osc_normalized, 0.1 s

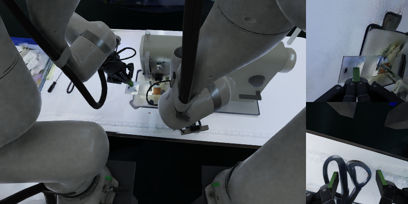R 223 -74 10, -12 -7 -99, -28 96 -4, 73. L 392 143 26, 1 -45 -89, 23 -87 44, 0. Camera -105 0 723, 51 6 -86, 6 -100 -3

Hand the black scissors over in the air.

[0.003, 0.002, 0.000, 0.001, 0.002, -0.007, -0.60, 0.000, 0.000, 0.000, 0.000, 0.000, 0.000, 1.00]
